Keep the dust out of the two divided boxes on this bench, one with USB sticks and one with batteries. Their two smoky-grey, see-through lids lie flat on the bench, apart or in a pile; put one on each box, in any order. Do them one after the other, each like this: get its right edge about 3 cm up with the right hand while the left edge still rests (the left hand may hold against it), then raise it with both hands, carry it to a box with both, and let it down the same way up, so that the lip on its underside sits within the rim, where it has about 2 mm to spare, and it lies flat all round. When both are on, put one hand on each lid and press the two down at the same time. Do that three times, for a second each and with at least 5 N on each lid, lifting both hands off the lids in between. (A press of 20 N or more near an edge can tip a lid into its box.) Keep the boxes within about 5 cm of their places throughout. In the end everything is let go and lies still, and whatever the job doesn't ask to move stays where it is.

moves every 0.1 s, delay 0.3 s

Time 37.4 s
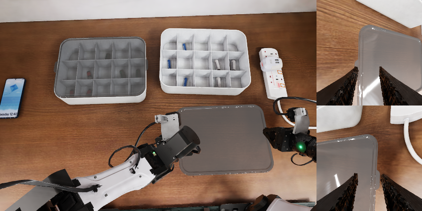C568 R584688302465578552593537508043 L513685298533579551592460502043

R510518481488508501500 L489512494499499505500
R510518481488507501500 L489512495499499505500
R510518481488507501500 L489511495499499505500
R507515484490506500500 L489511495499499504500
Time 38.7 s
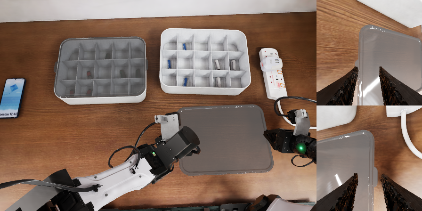C568 R586690300466580550593538503043 L513685298533579551592460502043

R505511487493504500500 L489511495499499504500
R505511487493504500500 L489511495499499505500
R504510489494503500500 L490511495500499504500
R502507492495502500500 L491509496500499504500
R501504496497501500500 L491509495500499504500
R500502497 L493508496500499503500
R500502498 L493508496499499503500
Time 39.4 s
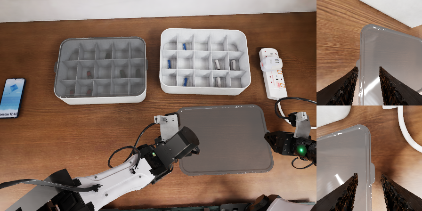C568 R587692298467582547593538499043 L512686297532580551592461502043

R500502498 L492508496499499503500
R500502498 L493508496500500503500
R500502498 L493508496499500503500
R500502498 L492508496499499503500
R500501498 L493508496499499503500
L493508496499499503500
L493508496500500503500
L493508496500500503500
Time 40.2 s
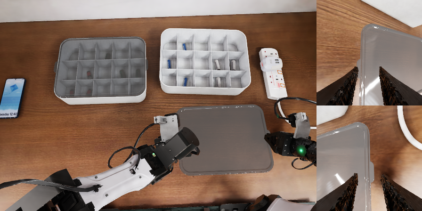C568 R587692297467582546593538498043 L512686297532580551592461503043

L492508496499500503500
L493507496500499503500
L493507496
R498500503502499501500 L489512495499499504500
R495501506505497501500 L485517493498499506500
R495501506504497501500 L485521494498499506500
R494500505504497501500 L487523495499499505500
R492503501501498501500 L488521495499499504500
R491506497499498501500 L488519493498499505500
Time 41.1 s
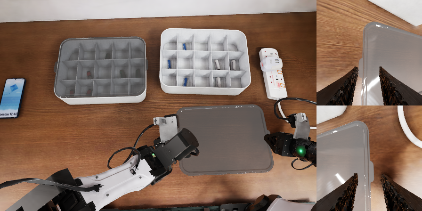C568 R587693298467582547593538499043 L510689296530581550593463503043

R487506496 L495513495498499504500
R484506496499498502500 L499513495498499504500
R480506495498498504500 L505510495498500502500
R477507493497497506500 L509508494498501500500
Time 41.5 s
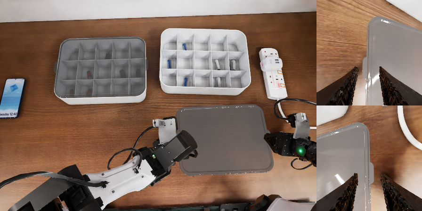C568 R586693298468581548593537499043 L510691296530581550593464503043

R475507492497497507500 L511505493497503498500
R473507491496497508500 L514502493497503496500
R483497498499497509495 L514500494498503496500
R493487506502498510495 L513498495498503496500
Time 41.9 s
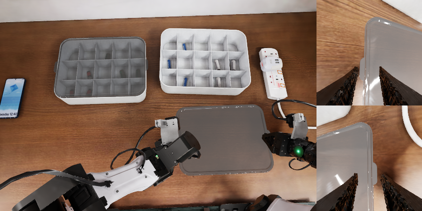C568 R584693298466580549592539500043 L512691296529581552593464503043

R496480506502498515490 L514496496499503496500
R497474508504497518492 L516494497499503495500
R497474510507497518489 L517491498499503494500
R497477512509497517493 L518489498500503494500
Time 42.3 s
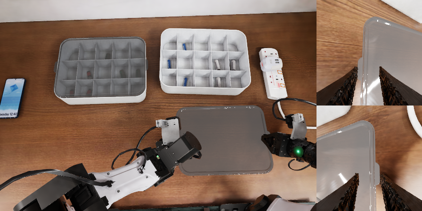C568 R584692296462581545590544496036 L512691296529580552593464503043

R497482511509497518491 L520486499500503493500
R497487511508497520494 L522484500501503492500
R495491510507498521493 L525480500501504491500
R492493510507498521500 L528477501502504489500
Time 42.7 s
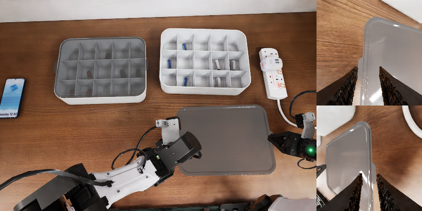C568 R585687296448574544580559495023 L512691296529580552593464503043

R492493509507498520495 L529475502502504489500
R493493509507499518500 L529473502503504489500
R494490509508499511500 L528470503503504489500
R495487509508499505500 L526468504503503489500
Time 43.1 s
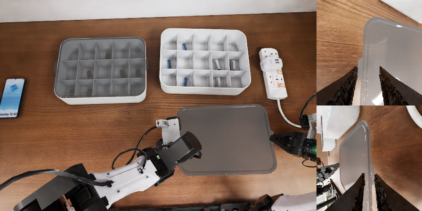C568 R585687296432559543564577494016 L512691296530580552593464503043

R498477509509499501500 L526458502503503489500
R500470508509499499500 L525448501504503488500
R501465508509499499500 L519442497504504479495
R501462508508499499500 L512441494504504470495
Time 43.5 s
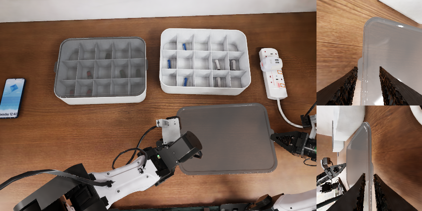C568 R584685297428553545558581496014 L512689296528581551594465504043

R498471506506499503500 L507447490502505470490
R496481504504498505500 L505456487498507474492
R498487504504498505500 L508466487497507477489
R499490505504498505500 L508471488498508478492
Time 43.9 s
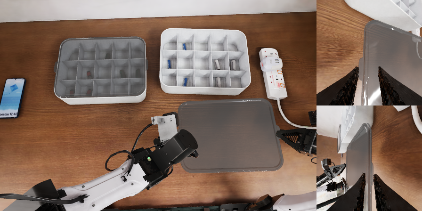C568 R585676297427551547556583497014 L511676297541571557586449502036

R497492504503498504500 L509477487498508476490
R496492504503498503500 L509479486498510474493
R495493503503497502500 L512486484497511475493
R494495502502497502500 L515491482496512475500
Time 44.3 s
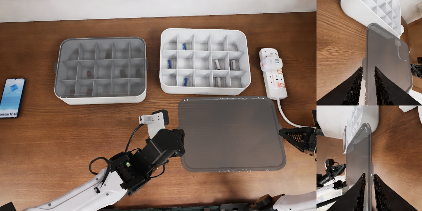C568 R585673297424546547551586497014 L510669297553562558575434501022

R494497502502497502500 L516499481495512477495
R494499502502497501500 L515508481493512480500
R494500502502497501500 L513511480492512488500
R494501502501497501500 L512509479493512493500
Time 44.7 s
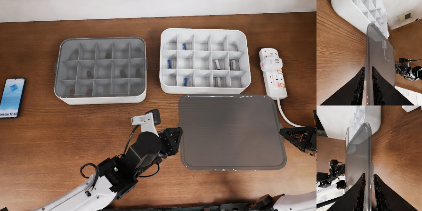C568 R585671297423544547548588497015 L510666298568543559554416499015

R494505501501497501500 L510507481495511495500
R494508501 L508510484496509497500
R494507500502498501500 L507509485497509498500
R495506500 L505509487497508498500
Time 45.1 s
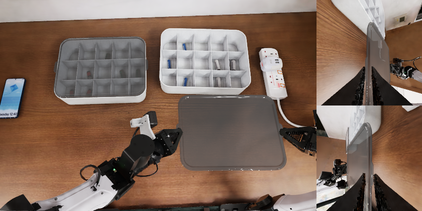C568 R585672297423544547548588497014 L510669297571542557550413502014

R496506501 L503508488498507498500
R497506501502499500500 L502509488498506499500
R498506501 L500510489498505500500
R499505502503499499500 L499510491498505500500
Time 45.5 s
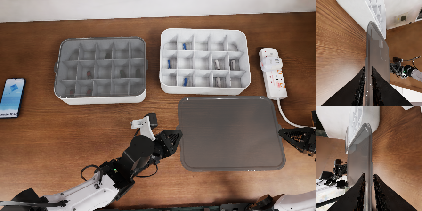C568 R585674297423544547548588497014 L510671297572542556549413502014

R500505503503499499500 L498511492498504500500
R500504503503499499500 L498511491498504500500
R499503502503499499500 L498509491498504500500
R499502502503499499500 L498507492498503501500
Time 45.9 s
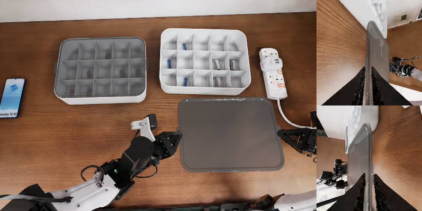C568 R585676297423544546548588497014 L510673296572542555549413502014

R499501502503500499500 L498506493498503501500
R499501503503500499500 L498505493498503500500
R499500503503500500500 L498505493499503500500
R499500503 L498505493499503500500
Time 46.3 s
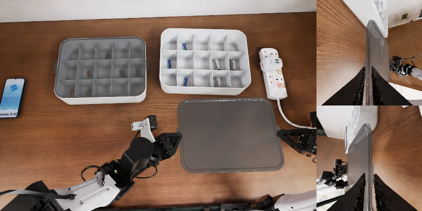C568 R585676297423544546548588497014 L510674296572542554549413503014

R499500503503500500500 L498505493498503500500
R499500503 L498505494498503501500
R499500503 L498505494498503500500
R499500503 L498504494499503500500
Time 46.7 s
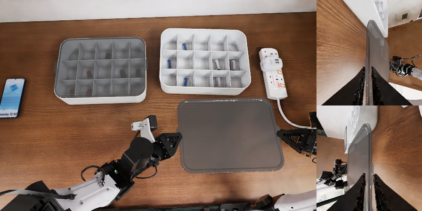C568 R585676297423544546548587497014 L510674296573542554549413503014

R499500503 L498504494499503500500
R499500503 L498504494499503500500
R499499503 L498504494499503500500
R500499502 L498504494499503501500
L499504494499503501500
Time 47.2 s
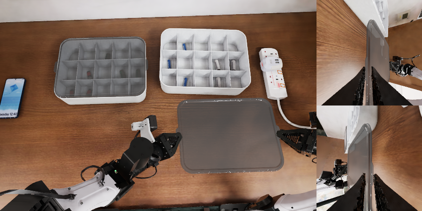C568 R585677297423543547548588498014 L510674296573543554549413503014

L499504494499503500500
L499504494
L498504494499503500500
R499493500501500499500 L502489496501504498500
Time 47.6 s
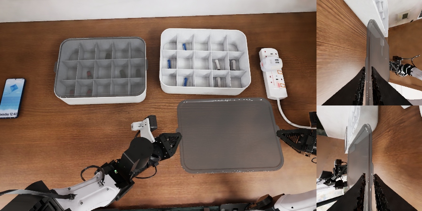C568 R585677297423543547548588499014 L510674296573543554549413503014

R498487499501500498500 L506475497502505496500
R497482499501500497500 L509463499504506495500
R499464504503500491500 L509447503505505502500
R501448508504501485500 L509436505504505509500
R499444514503500484495 L509435512506505513495
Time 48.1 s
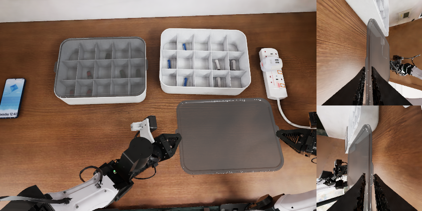C568 R584675297423543547548588499014 L510672295573544553550413504014

R497447519503500484495 L508447518507505515495
R495465514501499489495 L507469513506505511495
R492468518502499490509 L505480518505505513509
R488467523503498488500 L505485523502506517500
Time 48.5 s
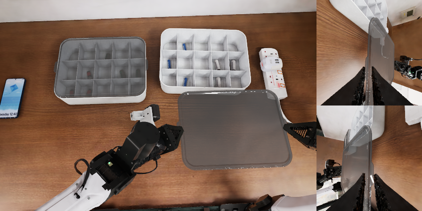C568 R585660301431551551559580500015 L510655299564557551564423506015

R489469521503498489500 L506485521503506514500
R488472525502499494500 L506481527506507507509
R485479531 L504481531506508503500
R484481537501499499500 L503481537505508502500
